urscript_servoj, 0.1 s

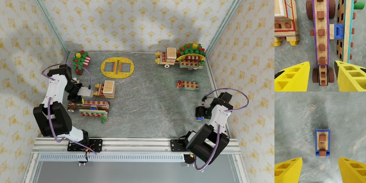R joints -40 63 39 -55 -9 -31, 170 -408 78, 25 0 -97, -12 -99 -3, 59. L joints 16 87 72 -79 14 106, 246 321 143, -1 -24 -97, -100 5 0, 41. Camera -165 3 954, 49 -1 -87, 0 -100 1
servoj([-0.6897, 1.1039, 0.6888, -0.9518, -0.1619, -0.5332]) # right
rq_move(93) # right
servoj([0.2820, 1.5222, 1.2541, -1.3703, 0.2380, 1.8499]) # left
rq_move(143) # left

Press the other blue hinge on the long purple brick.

servoj([-0.6792, 1.1077, 0.6763, -0.9262, -0.1334, -0.5192]) # right
rq_move(96) # right
rq_move(144) # left
